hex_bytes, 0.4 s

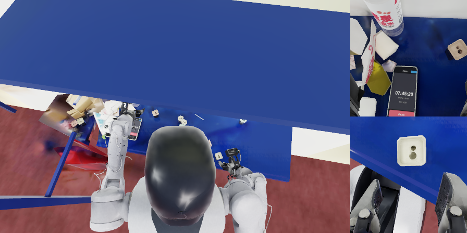R 295 1120 196, -34 76 56, 94 24 26, 65. L -273 1020 515, 8 61 79, 99 2 -11, 120. Camera 1217, -1 91 41, 100 1 0

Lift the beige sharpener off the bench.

833813911800800800776800800800800800800000
